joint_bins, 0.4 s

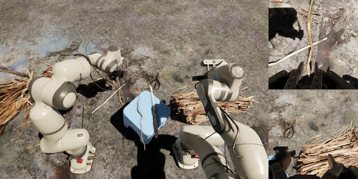R joints -5 -64 -7 -160 -3 125 -9, 348 -449 409, 49 -2 -87, -2 -100 1, 88. L joints 8 13 -37 -119 11 128 -57, 507 119 196, 1 1 -100, 36 -93 0, 30. Camera -192 13 1213, 51 -2 -86, -4 -100 1

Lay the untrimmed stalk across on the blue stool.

128 128 128 128 128 128 128 254 117 175 154 141 155 155 110 85
